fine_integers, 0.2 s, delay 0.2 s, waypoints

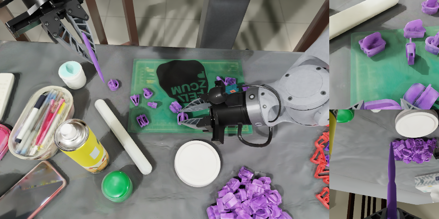R 379 -306 240, 60 56 -57, -68 73 0, 6. L 390 -143 33, -11 -81 -58, -99 13 0, 27. Camera 624 -191 536, -45 0 -89, 0 100 0
37928,-30624,24024,-8062,20513,4244,617,39028,-14285,3283,15164,-17316,7856,2671

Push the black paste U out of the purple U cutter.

37967,-30568,24124,-8060,20515,4233,0,39200,-14174,2852,14915,-17481,7722,0
